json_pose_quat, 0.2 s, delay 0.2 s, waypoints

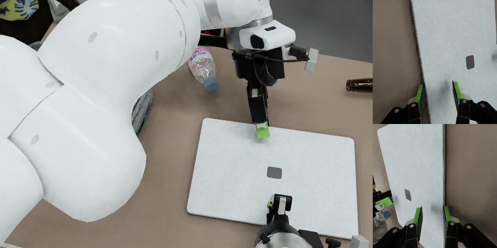R 365 -13 29, 70 4 -71, -71 -5 -70, 38. L 550 31 28, -48 -32 -82, -86 -2 51, 48. Camera 27 58 747, 56 14 -81, 24 -97 0
{"right": {"position": [0.365, -0.013, 0.029], "rotation": [0.276, -0.676, 0.632, -0.260], "gripper": 0.038}, "left": {"position": [0.550, 0.031, 0.028], "rotation": [0.292, 0.711, -0.636, -0.074], "gripper": 0.048}}

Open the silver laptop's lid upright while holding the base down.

{"right": {"position": [0.373, -0.011, 0.041], "rotation": [0.279, -0.677, 0.630, -0.259], "gripper": 0.037}, "left": {"position": [0.543, 0.029, 0.028], "rotation": [0.297, 0.708, -0.636, -0.081], "gripper": 0.047}}
